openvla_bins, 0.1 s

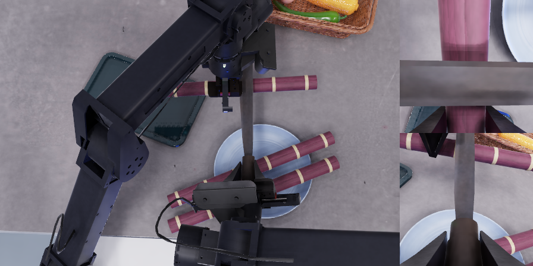R 83 60 718, 16 -66 73, 95 -10 -31, 26. L 47 -90 817, 6 37 93, -1 93 -37, 28. Camera 852, -7 -36 -93

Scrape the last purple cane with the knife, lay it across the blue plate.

130 128 129 130 128 128 0 128 128 128 128 129 129 0
